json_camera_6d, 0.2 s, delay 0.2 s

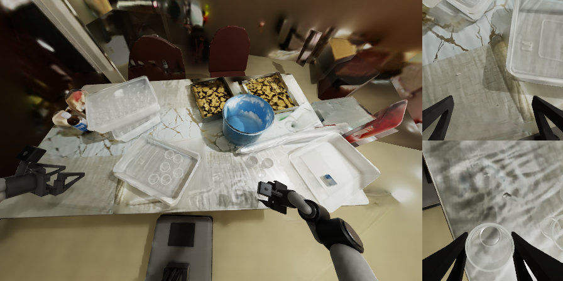R 218 233 511, -44 27 85, 31 -85 43, 47. L -520 117 438, 17 -7 98, 96 25 -15, 89. Base. Camera 621, -2 -45 -89
{"right": {"position": [0.218, 0.233, 0.511], "rotation": [-0.842, -0.454, -0.292, 0.309, -0.849, 0.429], "gripper": 0.047}, "left": {"position": [-0.520, 0.117, 0.438], "rotation": [0.231, -0.966, -0.112, 0.958, 0.246, -0.148], "gripper": 0.089}, "base": [0.000, 0.000, 0.000]}

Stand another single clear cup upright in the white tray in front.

{"right": {"position": [0.185, 0.180, 0.450], "rotation": [-0.843, -0.467, -0.265, 0.334, -0.842, 0.423], "gripper": 0.045}, "left": {"position": [-0.520, 0.117, 0.438], "rotation": [0.231, -0.966, -0.112, 0.958, 0.246, -0.149], "gripper": 0.090}, "base": [0.000, 0.000, -0.001]}
